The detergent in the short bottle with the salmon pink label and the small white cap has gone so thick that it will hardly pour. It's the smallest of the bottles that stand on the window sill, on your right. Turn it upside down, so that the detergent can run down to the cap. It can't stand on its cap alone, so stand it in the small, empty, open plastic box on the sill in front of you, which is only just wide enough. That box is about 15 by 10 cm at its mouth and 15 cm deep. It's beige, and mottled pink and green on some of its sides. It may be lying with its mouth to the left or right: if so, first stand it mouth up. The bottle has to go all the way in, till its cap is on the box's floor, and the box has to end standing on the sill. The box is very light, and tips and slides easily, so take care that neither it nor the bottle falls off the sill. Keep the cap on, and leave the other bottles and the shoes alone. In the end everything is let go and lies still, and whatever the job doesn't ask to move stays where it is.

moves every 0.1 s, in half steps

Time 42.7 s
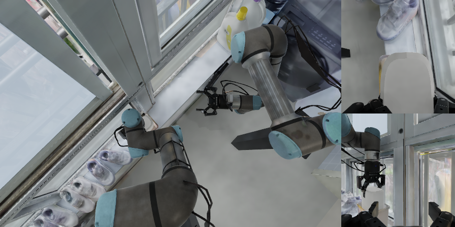C580 R527771318400500504504500600088 L458791284498600498435500576071

L500500500500500500517
L500500500500500500517
hold
hold
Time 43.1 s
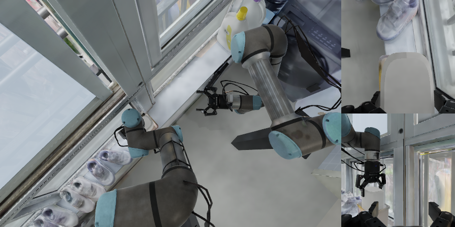C580 R527771318400500504504500600088 L458791284498600498435500576088

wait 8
L500492500
L500484500
L500460500
L499438502
L507414498
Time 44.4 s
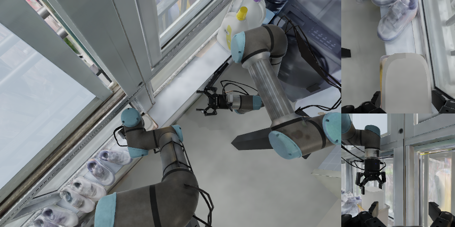C580 R527771318400500504504500600088 L458787284498600498435500576088

L512394494
L528378486
L541368479
L558360471
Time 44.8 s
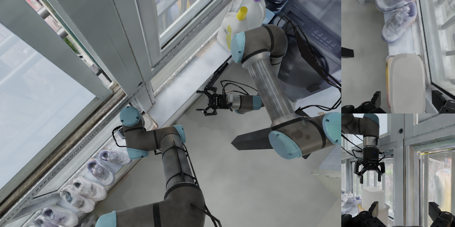C580 R527771318400500504504500600088 L460775283498600498435500576088

L568356467
L571362464
L571370464
L559396470
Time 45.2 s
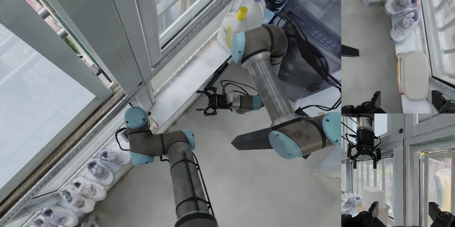C580 R527771318400500504504500600088 L468757278498600498435500576088

L547418475
L531448483
L519468489
L509484495
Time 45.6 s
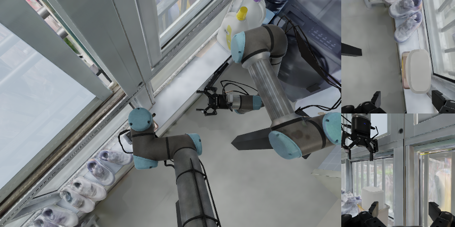C580 R527771318400500504504500600088 L473749276498600498435500576088

L507492498
L504496498
hold
hold
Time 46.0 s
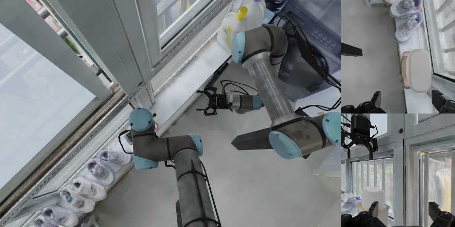C580 R527771318400500504504500600088 L473748276498600498435500576088

hold
hold
hold
hold
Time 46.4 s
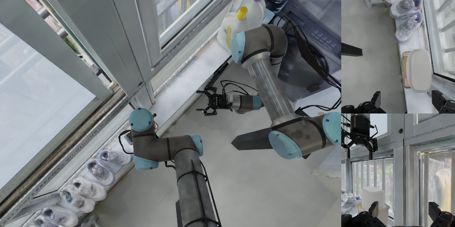C580 R527771318400500504504500600088 L473748276498600498435500576088

hold
hold
hold
hold
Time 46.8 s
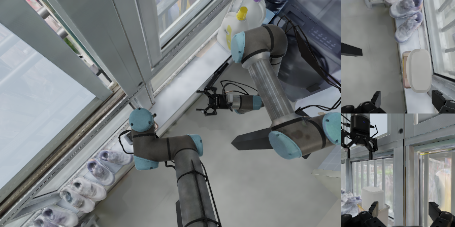C580 R527771318400500504504500600088 L473748276498600498435500576088

hold
hold
hold
hold
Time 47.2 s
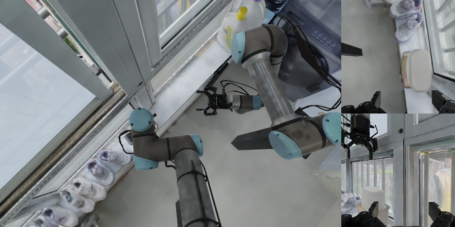C580 R527771318400500504504500600088 L473748276498600498435500576088

done
